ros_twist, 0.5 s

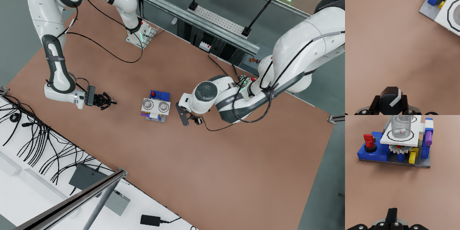R 587 -287 104, -39 69 -61, 87 49 -1, 2. L 414 231 232, 3 3 -100, -63 -78 -4, 32. Camera 594 201 971, -16 -10 -98, -51 86 -1

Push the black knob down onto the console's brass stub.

right_twist: {linear: {x: 0.000, y: 0.001, z: 0.000}, angular: {x: 0.00, y: 0.00, z: 0.00}}
right_gripper: {position: 0.002}
left_twist: {linear: {x: -0.060, y: -0.270, z: -0.002}, angular: {x: 0.00, y: 0.01, z: -1.16}}
left_gripper: {position: 0.000}
